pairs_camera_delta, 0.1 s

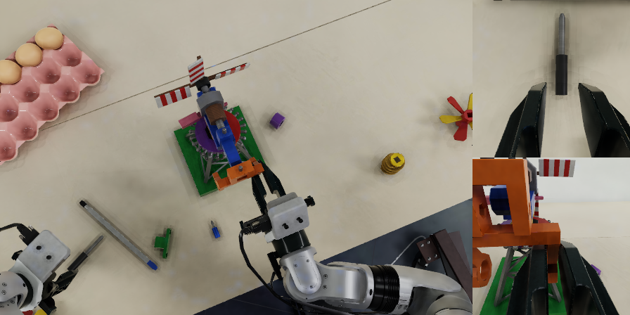R 32 17 720, -39 -89 24, 92 -37 10, 8. L -269 174 778, 31 -9 95, 76 62 -19, 26. Camera 829, 0 -28 -96

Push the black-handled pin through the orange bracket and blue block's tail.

R: position x=+0 y=+0 z=+0 rotation rx=+0.0 ry=-0.1 rz=+0.0 grip=-8 | L: position x=+3 y=+0 z=+8 rotation rx=-1.8 ry=-0.5 rz=+0.2 grip=-1
